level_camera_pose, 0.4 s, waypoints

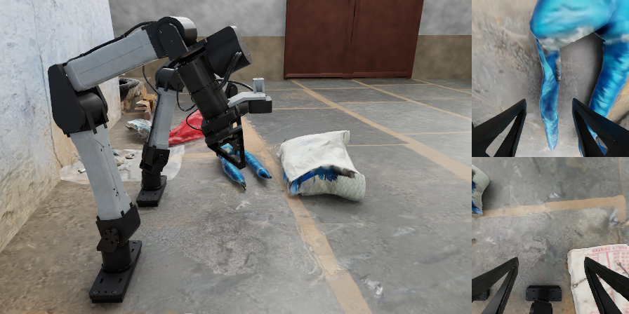R 5 238 664, 45 89 2, 2 1 -100, 98. L -42 489 1361, -2 100 -2, 96 3 27, 69. Camera 554, 0 35 94, 100 0 0
R501559416545589502502501400098 L489622590498600498596503527069

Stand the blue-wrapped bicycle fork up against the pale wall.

L488636592499600500596501527068
